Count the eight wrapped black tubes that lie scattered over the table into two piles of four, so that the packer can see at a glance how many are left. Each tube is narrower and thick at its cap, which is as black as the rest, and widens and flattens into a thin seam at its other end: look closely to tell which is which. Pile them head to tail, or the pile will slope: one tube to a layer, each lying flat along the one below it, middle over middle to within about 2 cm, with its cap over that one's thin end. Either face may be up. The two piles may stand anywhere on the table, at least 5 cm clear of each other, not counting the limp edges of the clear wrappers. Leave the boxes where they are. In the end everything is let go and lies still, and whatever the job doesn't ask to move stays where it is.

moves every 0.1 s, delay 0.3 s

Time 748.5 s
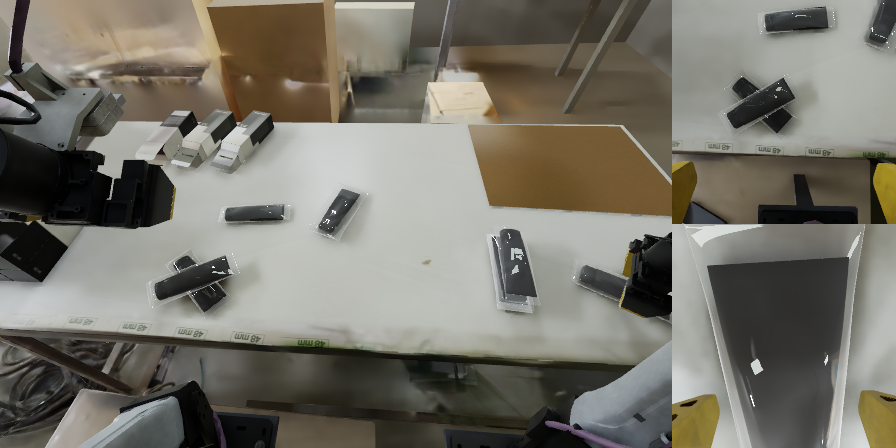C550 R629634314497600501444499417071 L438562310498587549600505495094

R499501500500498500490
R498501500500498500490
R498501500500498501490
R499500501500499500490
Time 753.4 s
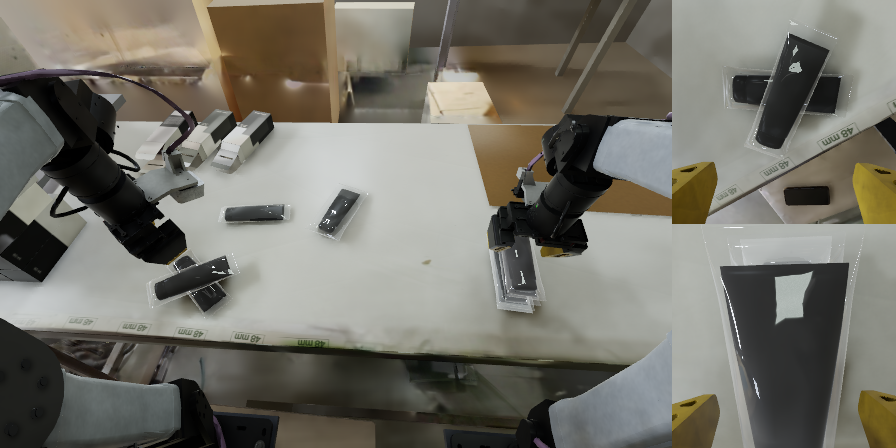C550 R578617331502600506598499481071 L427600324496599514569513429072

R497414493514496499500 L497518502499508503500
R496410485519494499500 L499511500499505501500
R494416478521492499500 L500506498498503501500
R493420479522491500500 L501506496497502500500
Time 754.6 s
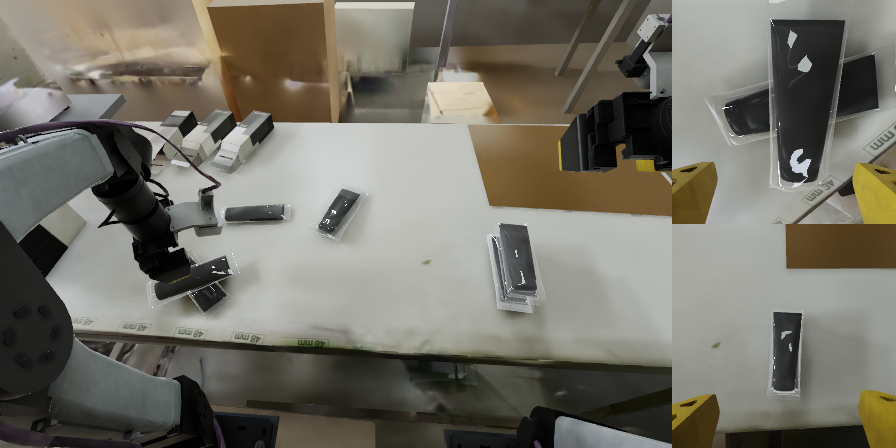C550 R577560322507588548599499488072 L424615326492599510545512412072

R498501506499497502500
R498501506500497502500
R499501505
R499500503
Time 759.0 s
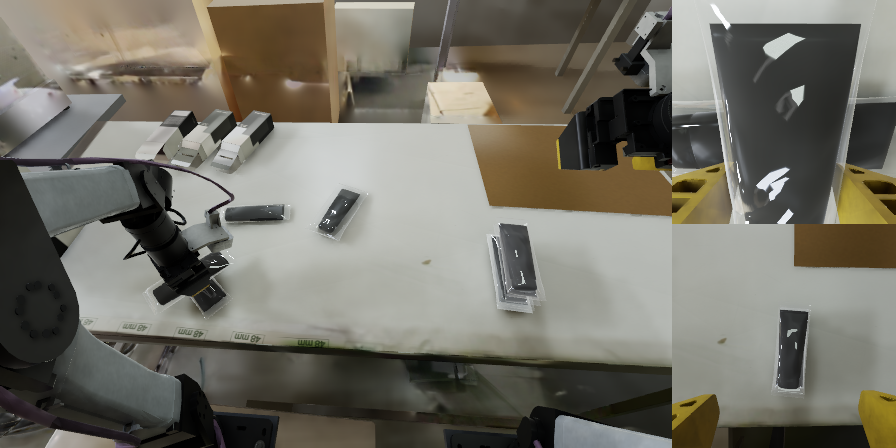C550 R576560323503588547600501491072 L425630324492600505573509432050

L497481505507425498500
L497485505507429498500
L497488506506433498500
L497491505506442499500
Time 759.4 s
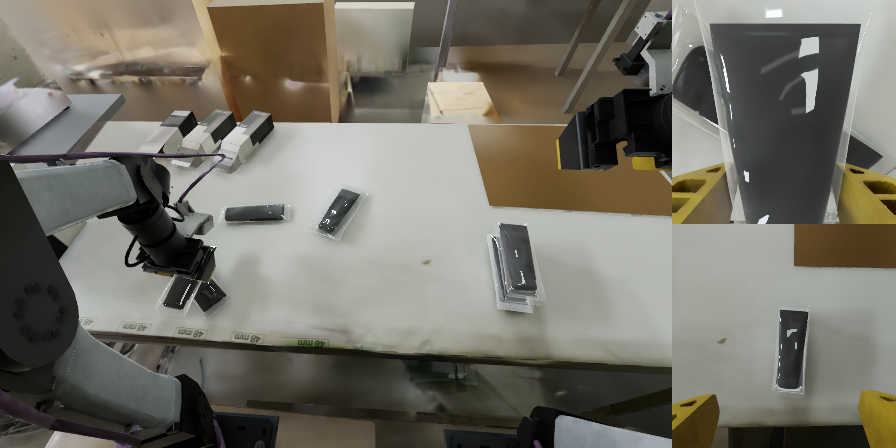C550 R576560323503588547600501491072 L426628324492600502599508492050

L497493505505449499500
L496498505504464500500
L496503505504476501500
L496503505503485502500
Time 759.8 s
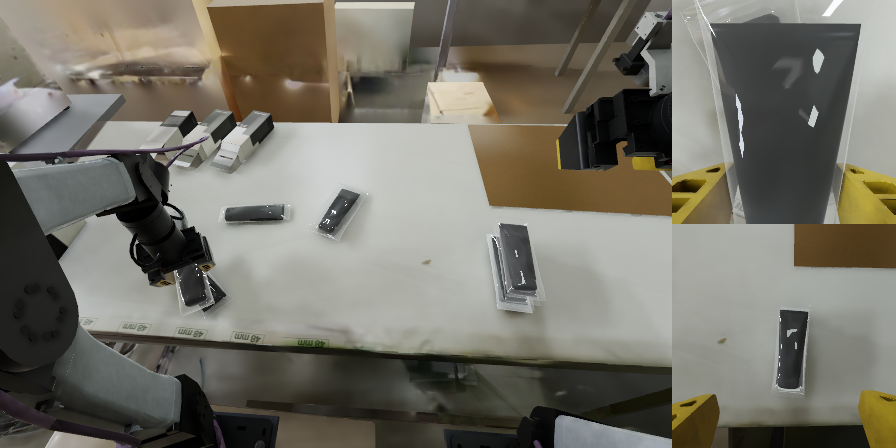C550 R576560323503588547600501491072 L426627325493600501587506549050

L496503503502491502500
L496501502501494501500
L496501501501496501500
L497500500500496501500
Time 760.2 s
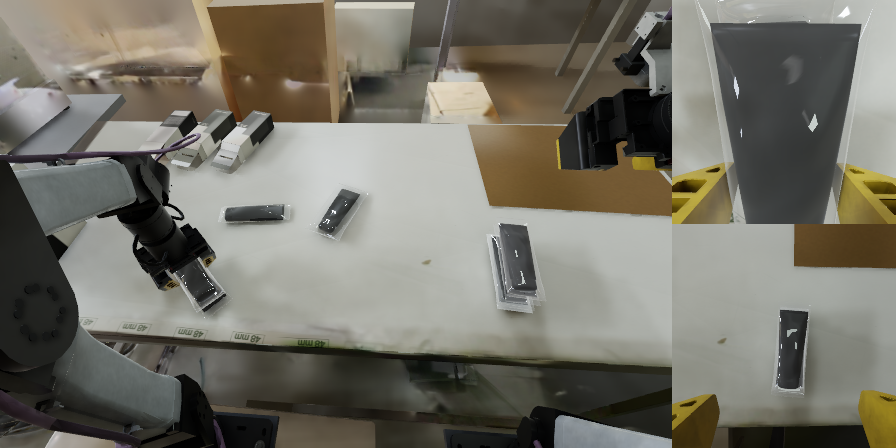C550 R576560323503588547600501491072 L426628326494600502574503567050

L497500500500496501500
L497500500500497501500
L497500500
L497500500
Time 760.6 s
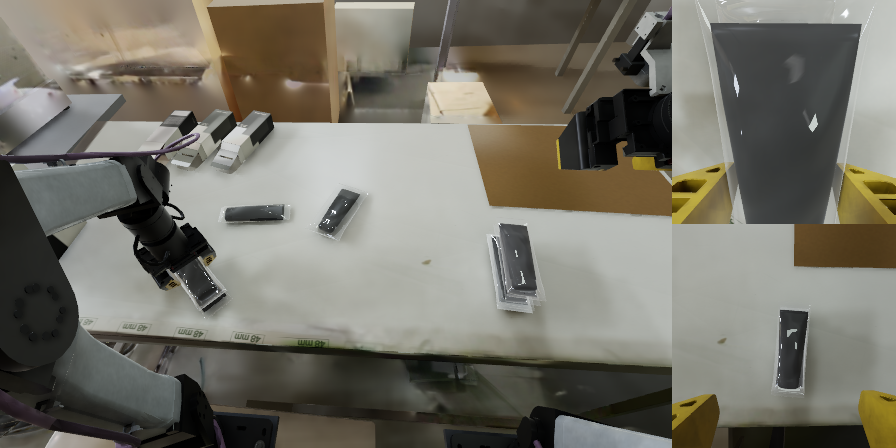C550 R576560323503588547600501491072 L426628327494600503572503569050

L497500500
L498500500
hold
hold
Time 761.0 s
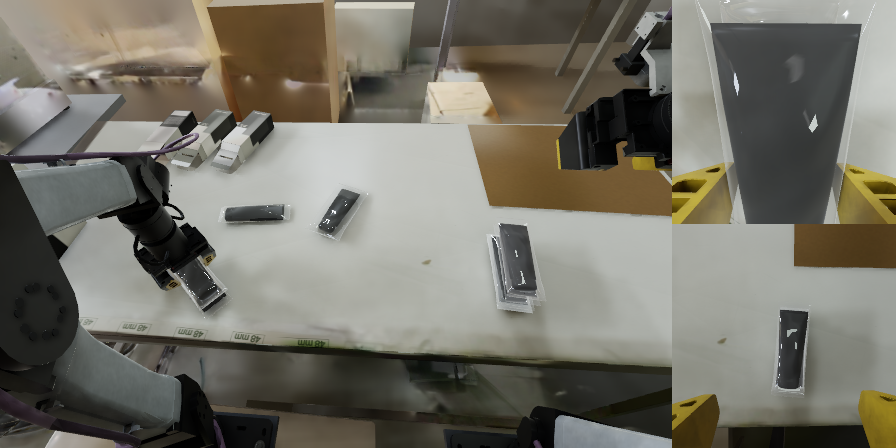C550 R576560323503588547600501491072 L426628327494600503571502571050

hold
hold
hold
L500503500
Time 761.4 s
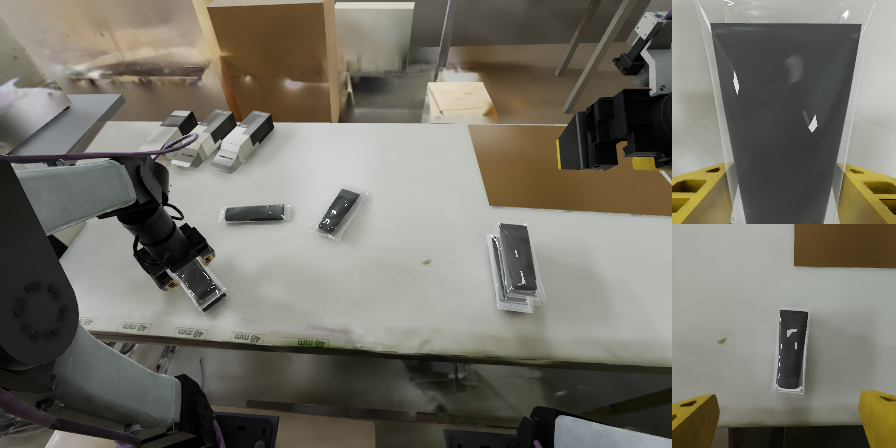C550 R576560323503588547600501491072 L425628327493600502571503571050

L500507500
L500509500
L500511499
L500509499
L500507500
L500504500500500500523
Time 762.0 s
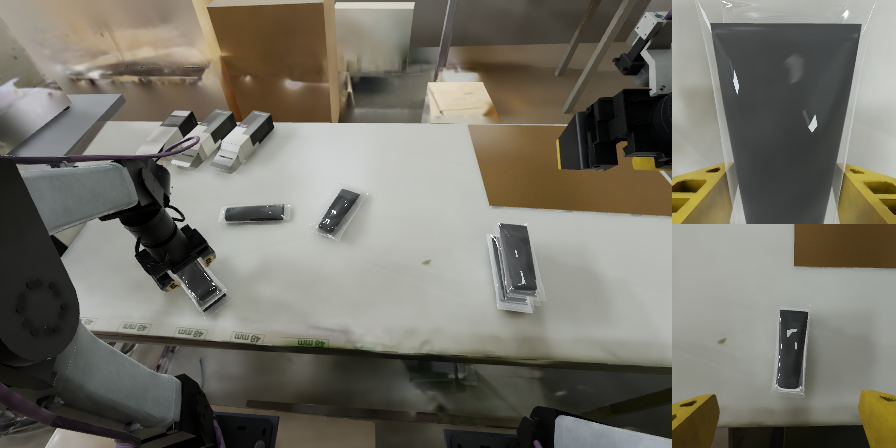C550 R576560323503588547600501491072 L425630327493600502571503571050

L500503499500500500523
L500492499500500500514
L501482498
L503465502
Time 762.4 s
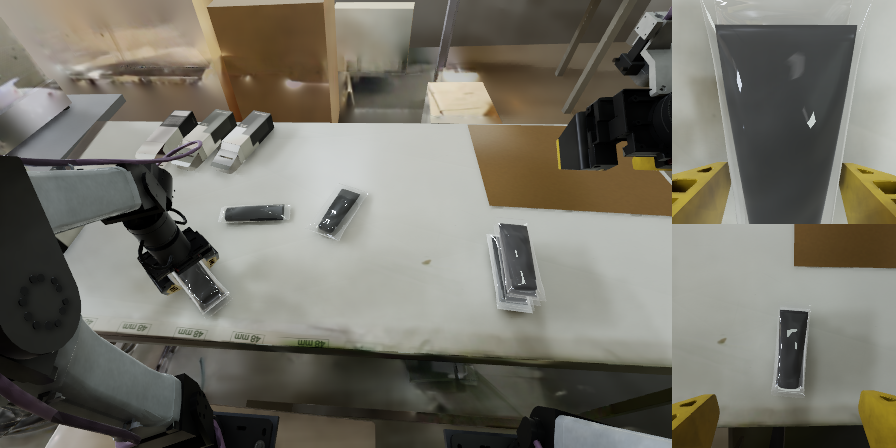C550 R576560323503588547600501491072 L425632327493600503571503571065

L505448509500499500500
L516452530501487499500
L528464544499475497500
L537485550496465495500
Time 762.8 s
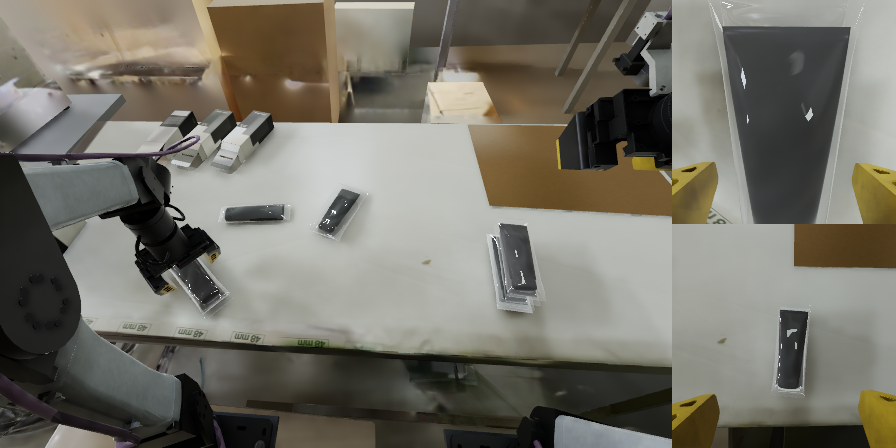C550 R576560323503588547600501491072 L425628328493600502570504571072

L537500549493458493500
L533503543493456493500
L530499541495457494500
L529498536496461494500
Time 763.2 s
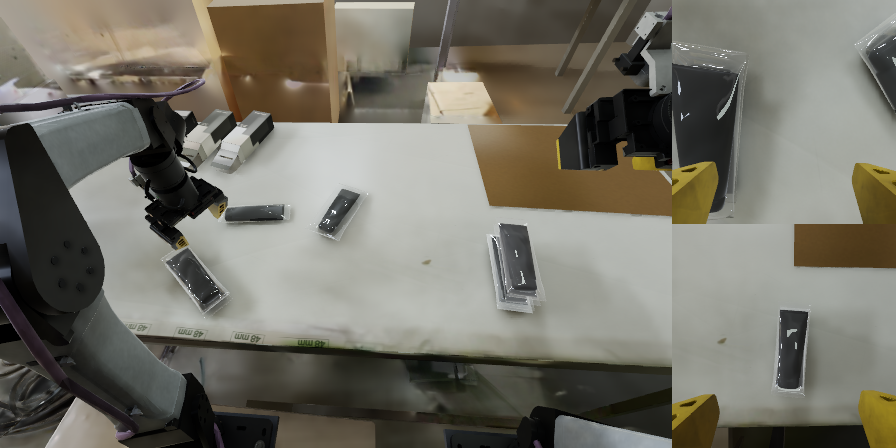C550 R576560323503588547600501491072 L431617346493600504555500584072

L528499531495464495500
L525503523494472495500
L522505517493478496500
L518509508493486496500
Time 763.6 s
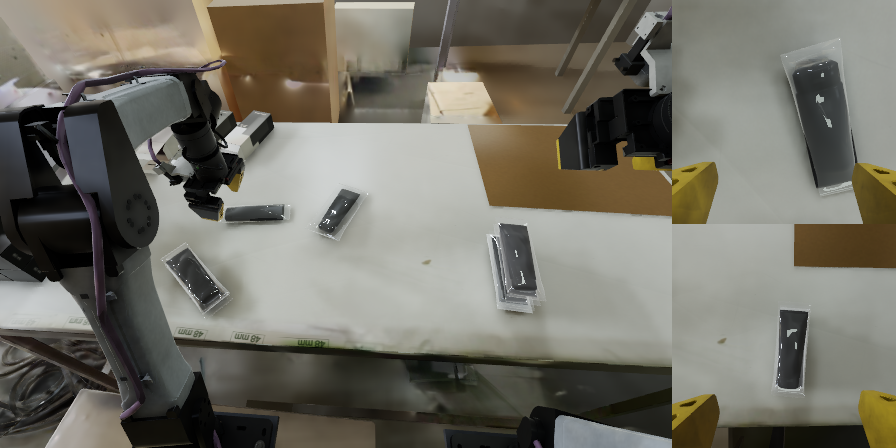C550 R576560323503588547600501491072 L439617364497600502519499598072

L515510503494491497500
L512508496494495497500
L509504494495498498500
L508501494496499498500
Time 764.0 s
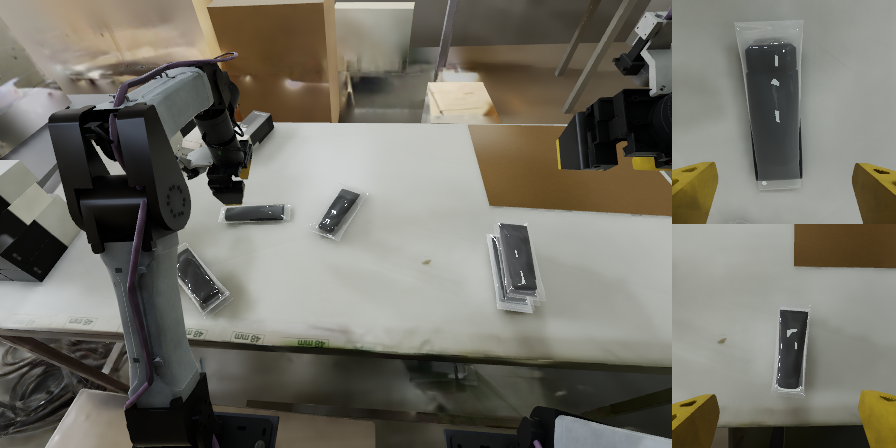C550 R576560323503588547600501491072 L444619373499600500499500600072

L508500494497500498500
L508500494497500498500
L507500494497501498500
L506501495497501498500
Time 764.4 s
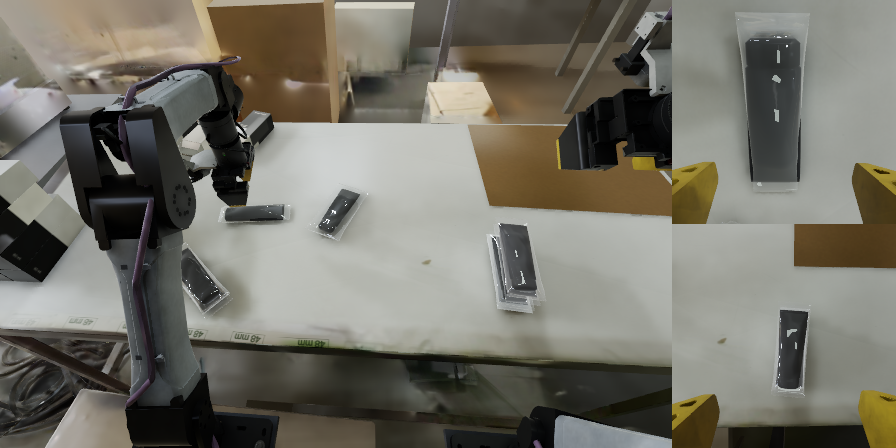C550 R576560323503588547600501491072 L444621374499600499495501600072

L504500497
L502501498
L501501499
hold
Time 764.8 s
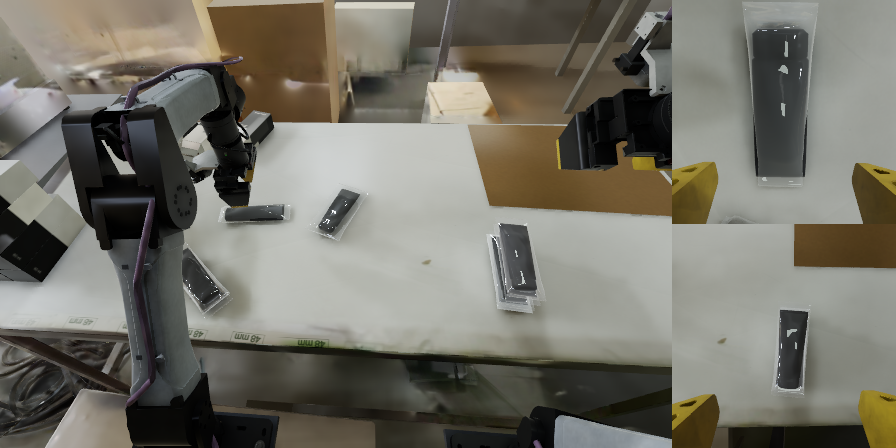C550 R576560323503588547600501491072 L446620372501600497495503600072

hold
hold
hold
hold
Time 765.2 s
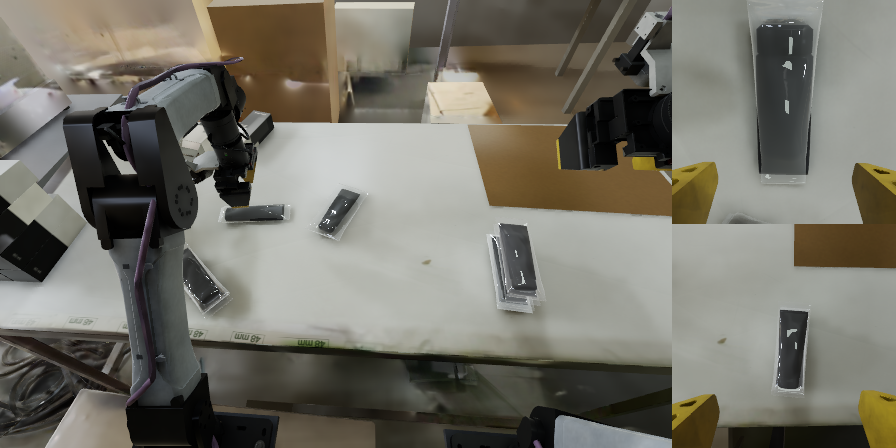C550 R576560323503588547600501491072 L446621372501600496495504600072

hold
L501512500
L502524500500502500500
L502538500
L501544502
L500539505503502500500
L499532507503502500500
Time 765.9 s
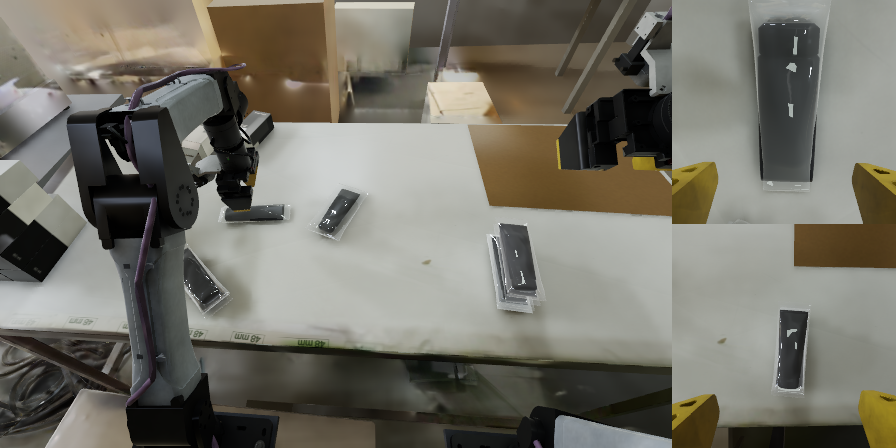C550 R576560323503588547600501491072 L447624371501600494496506600072

L499520508504502500500
L499512507504502500500
L499508504503501500500
L499506502
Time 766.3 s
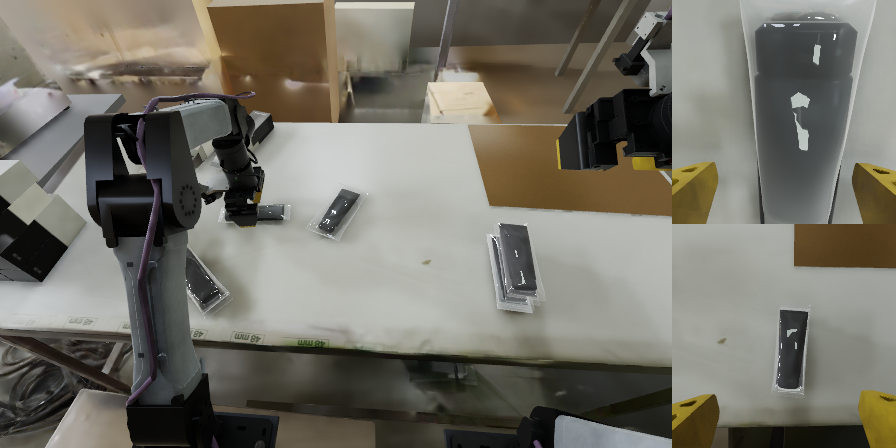C550 R576560323503588547600501491072 L447635370501600493496507600072

L499505501501501500495
L499505500501501500495
L499505499500501500490
L499503499500501500490
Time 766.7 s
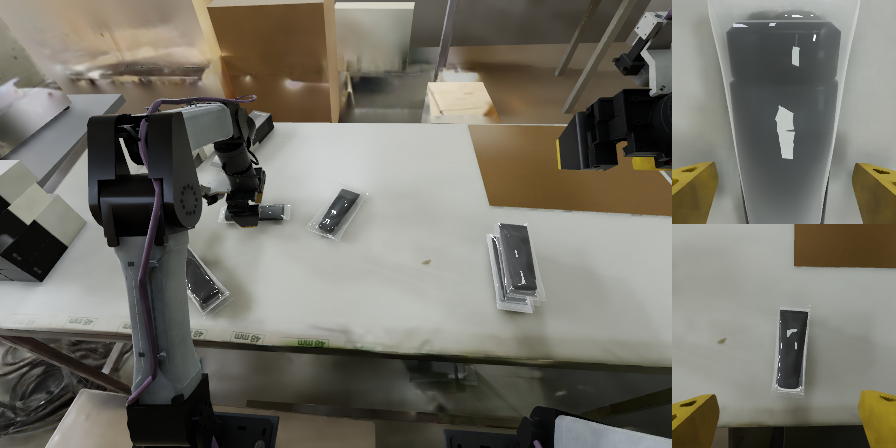C550 R576560323503588547600501491072 L447637372501600495497505600071

L499501500501501500490
L500501500500501500490
L500500500500500500490
L500499499500500500490
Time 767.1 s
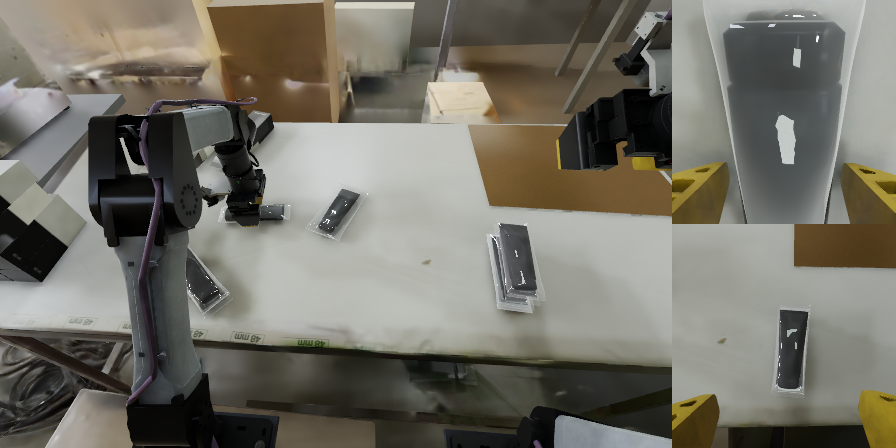C550 R576560323503588547600501491072 L447638372501600495497505600058

L500499499500500500490
L500499499500500500495
L500488499500500500495
L500476499500500500495
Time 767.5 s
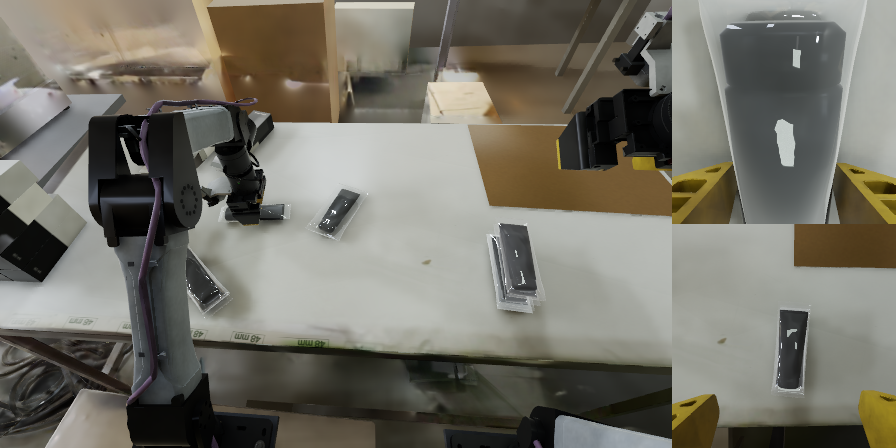C550 R576560323503588547600501491072 L447638372501600496498504600050

L500452499500500500505
L500429500
L496416494501503500500
L492414481500506500500
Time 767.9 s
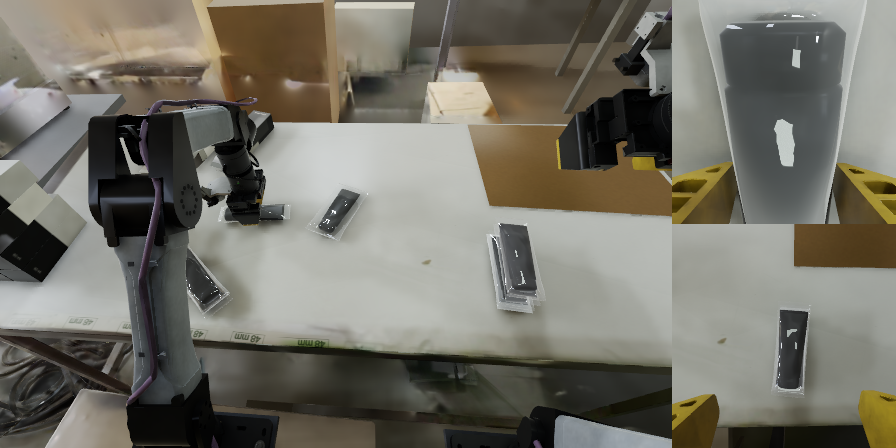C550 R576560323503588547600501491072 L447637371501600495498505600050

L486432459498513501500
L479447446498518501500
L472463440499523500500
L470475444501526500500
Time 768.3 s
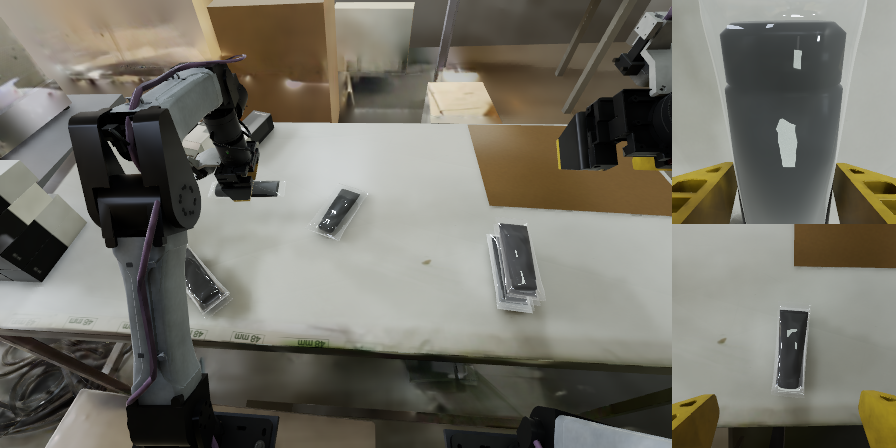C550 R576560323503588547600501491072 L447618373501600497502503600050

L469483447503530500500
L470487449505533500500
L469492451507535500500
L468496452508537500500
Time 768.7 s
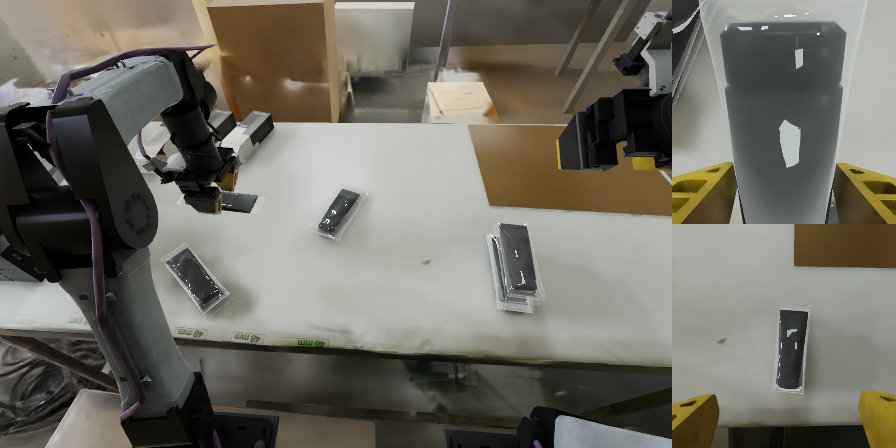C550 R576560323503588547600501491072 L439610352501600490522509597050

L473509463508534501500
L478519474508531501500
L485526490508524502500
L487528501509517502500
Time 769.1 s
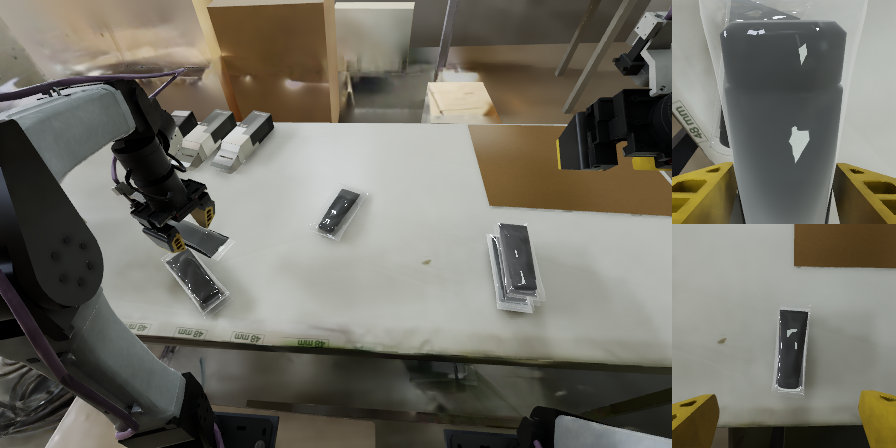C550 R576560323503588547600501491072 L430611332501599489550509586050

L490521510510511503500
L490514514510506503500
L492504515509503503500
L492498513508501503500
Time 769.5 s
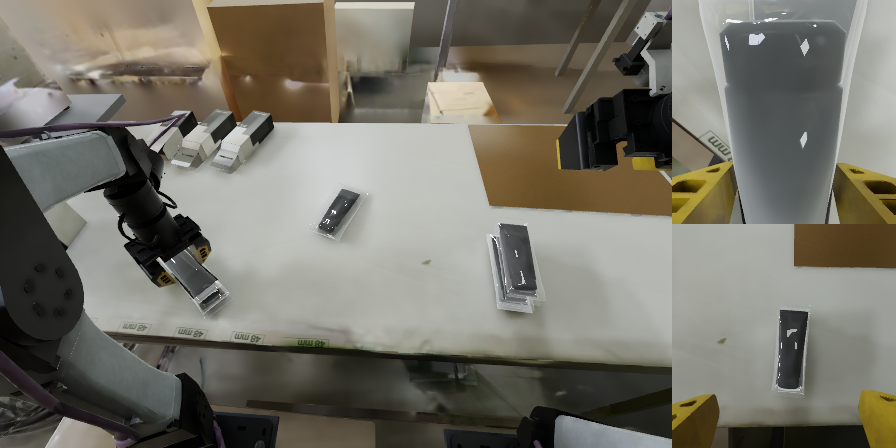C550 R576560323503588547600501491072 L427622323501599488568508573050

L494496510506500502500
L495495507505499502500
L495495506504499502500
L495495505504499502500
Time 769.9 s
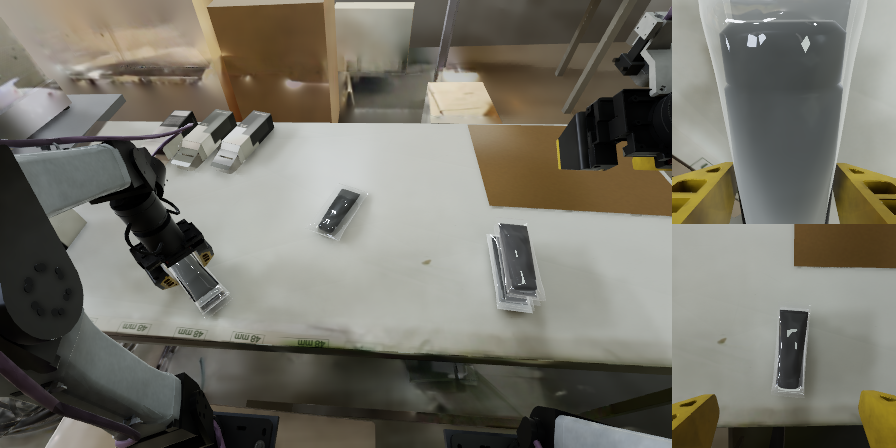C550 R576560323503588547600501491072 L427625325500600493571505570050

L495495505503499502500
L496495504503499501500
L498495503
L498495503
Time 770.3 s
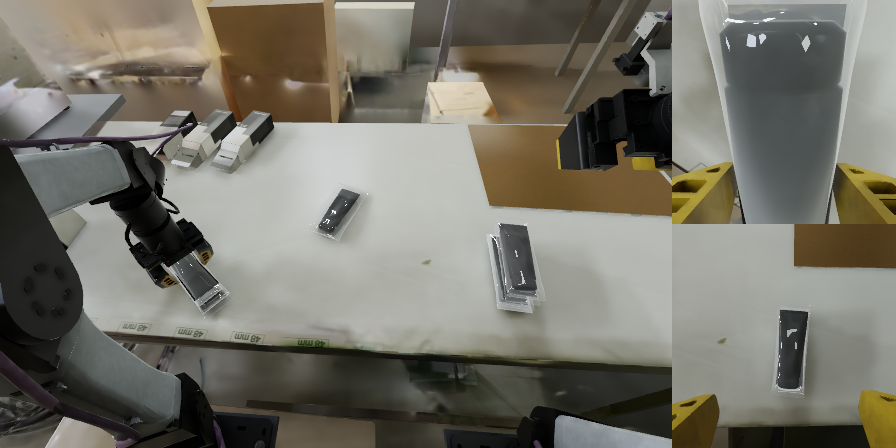C550 R576560323503588547600501491072 L426625326500600494571504570050

L499496502
L499498502
hold
L500499502
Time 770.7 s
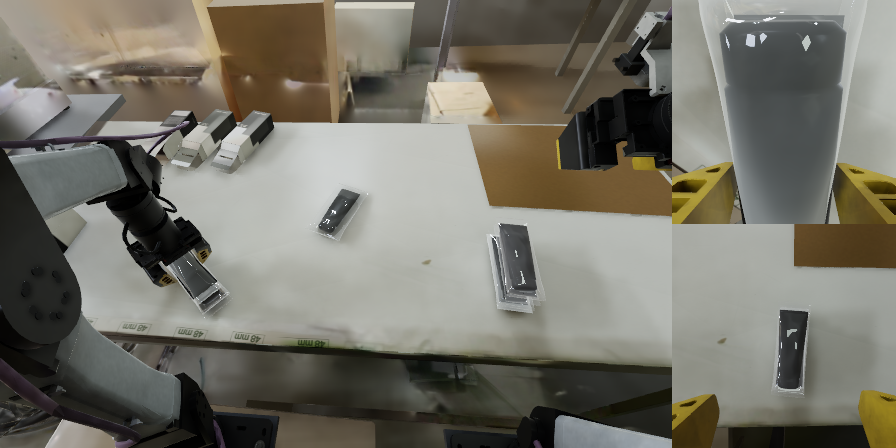C550 R576560323503588547600501491072 L425624326499600496571503571050

hold
hold
hold
hold
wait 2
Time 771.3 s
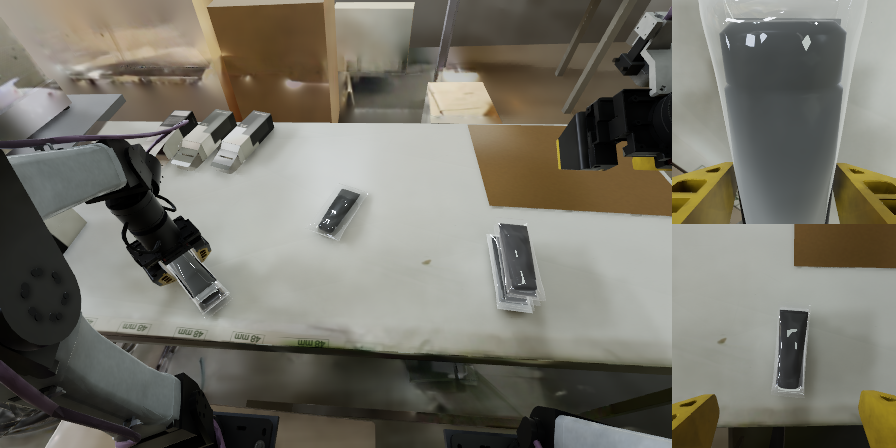C550 R576560323503588547600501491072 L425624327499600497571503571050

L500504500
L500507499
L500510499
L501513498
L501514496
L502514495
L502513494497500499523
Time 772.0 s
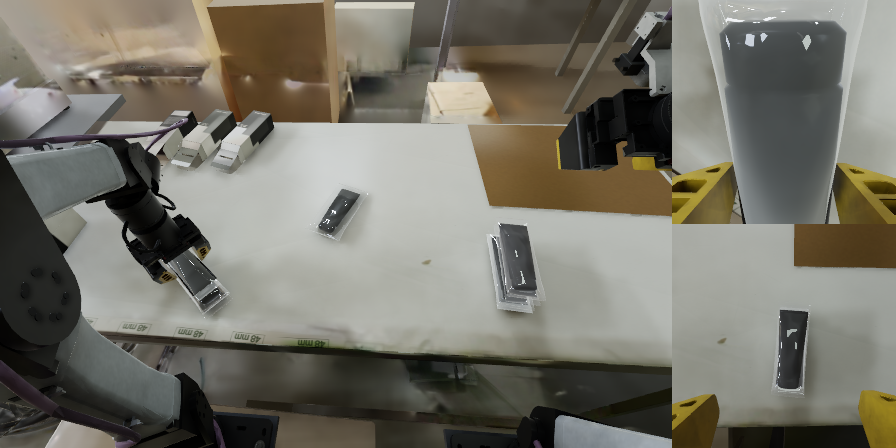C550 R576560323503588547600501491072 L425624328498600499571502571050

L502512494497500499523
L502502493496500499515
L502491492496500499500
L507471495496501499500
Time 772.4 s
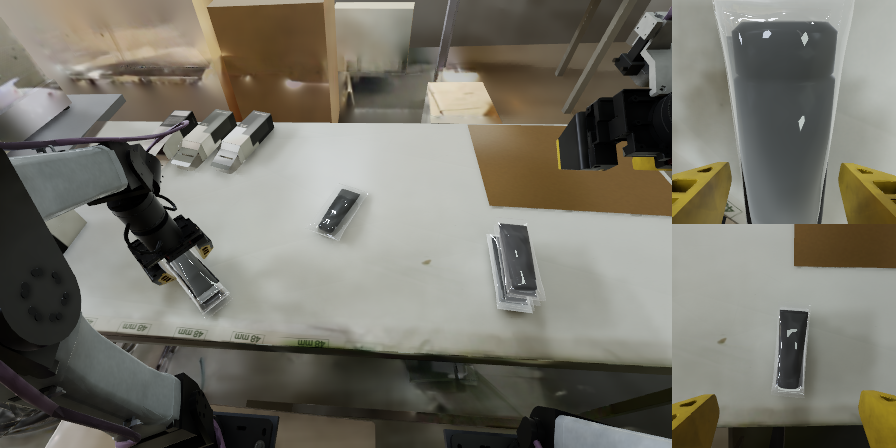C550 R576560323503588547600501491072 L425625329498600500571501571064

L511453499496501499500
L536458513497511499500
L561472522496519499500
L579493527494531498500
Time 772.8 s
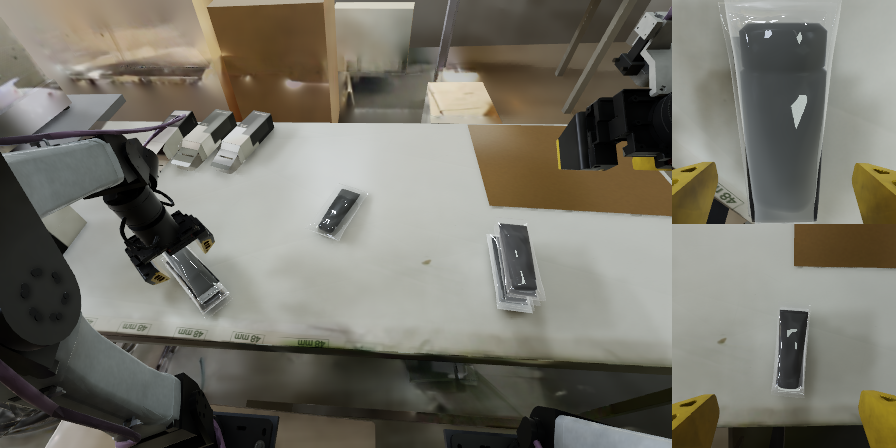C550 R576560323503588547600501491072 L425620330498600500571502571072

L580507531493537499500
L575513534494541500500
L574512537496544500500
L571509537497545501500
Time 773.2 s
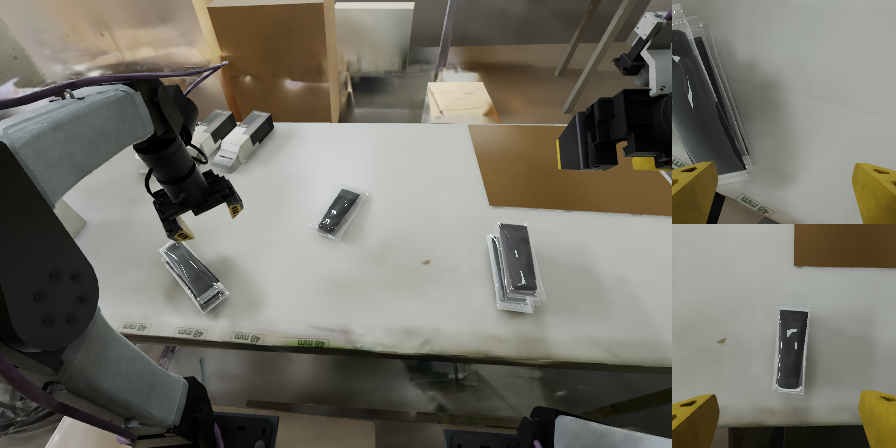C550 R576560323503588547600501491072 L443608341497600505586500550072

L569509535497545501500
L561511528496541502500
L553514523496538503500
L545517517495532503500
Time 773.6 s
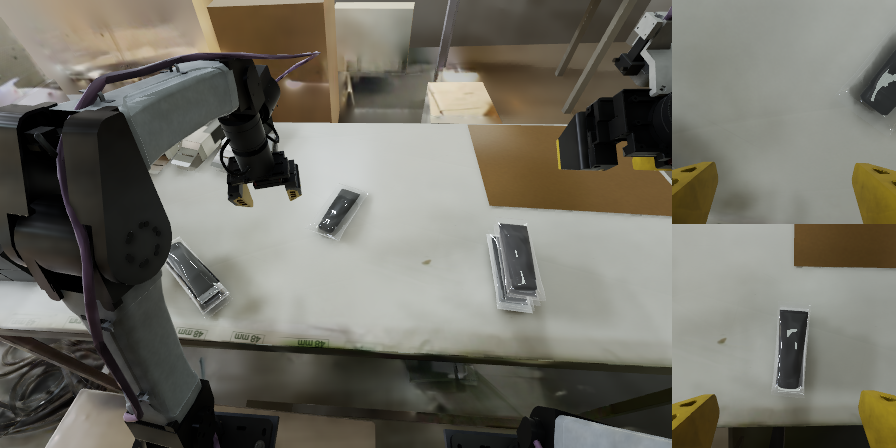C550 R576560323503588547600501491072 L468608356499600508600501508072

L540519515494528504500
L534527512494522504500
L531535509494517504500
L519540500493512504500
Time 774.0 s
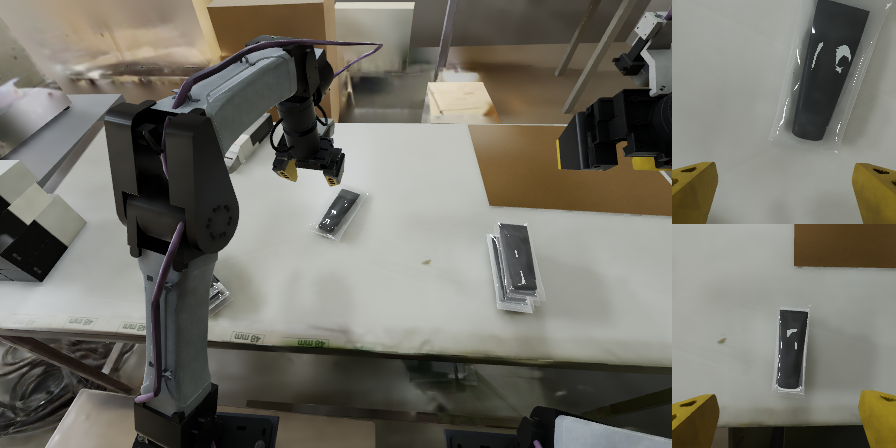C550 R576560323503588547600501491072 L487608367501599512596502472072

L511540498493507503500
L504531496494504503500
L503525497495503502500
L502523497495502502500
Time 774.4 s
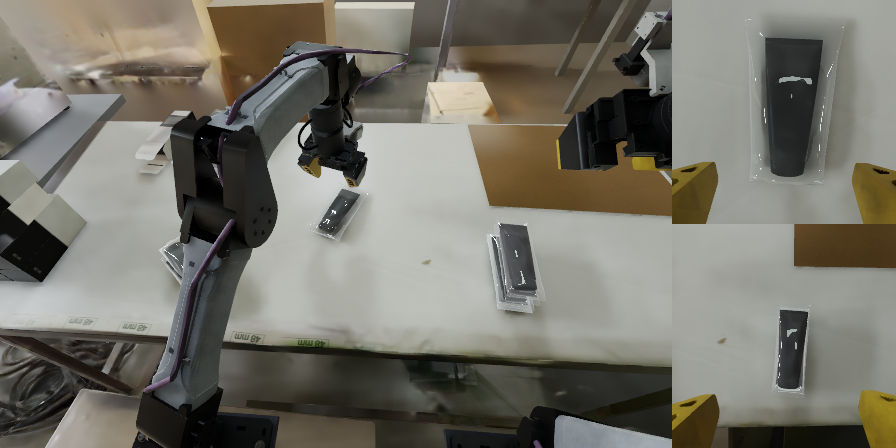C550 R576560323503588547600501491072 L496614371501599511590504457072

L502523496495502502500
L502522497495502502500
L502521497495502502500
L501519497496501501500
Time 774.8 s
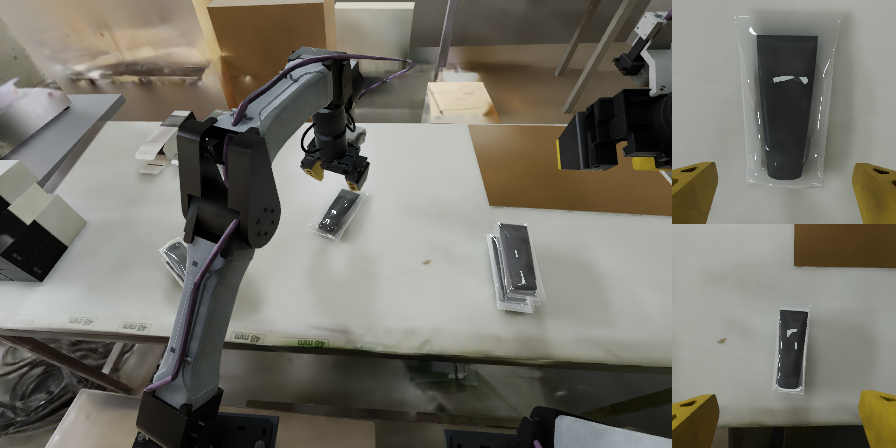C550 R576560323503588547600501491072 L497615371501599510590504456072

L501512497
L501503498
L501497500
L501495501
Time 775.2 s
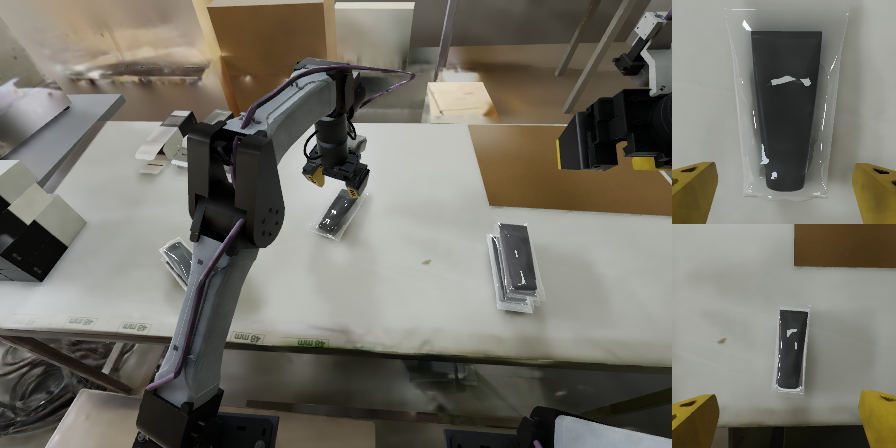C550 R576560323503588547600501491072 L497621370499600507589504455072

L500495500
L500495499
L500495499
L500495499
